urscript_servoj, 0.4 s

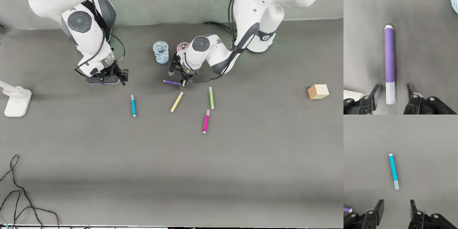R joints 26 -8 10 -139 1 131 37, 375 -247 209, 0 0 -100, 0 -100 0, 44. L joints -25 27 -29 -135 10 166 45, 272 59 20, -6 -20 -98, -97 26 1, 44. Camera 799 32 942, -34 -4 -94, 0 100 -4
servoj([0.4549, -0.1444, 0.1748, -2.4326, 0.0227, 2.2946, 0.6423]) # right
rq_move(124) # right
servoj([-0.4323, 0.4787, -0.4997, -2.3584, 0.1818, 2.8890, 0.7806]) # left
rq_move(124) # left

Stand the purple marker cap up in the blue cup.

servoj([-0.4392, 0.4969, -0.4933, -2.3357, 0.2237, 2.8950, 0.7396]) # left
rq_move(122) # left
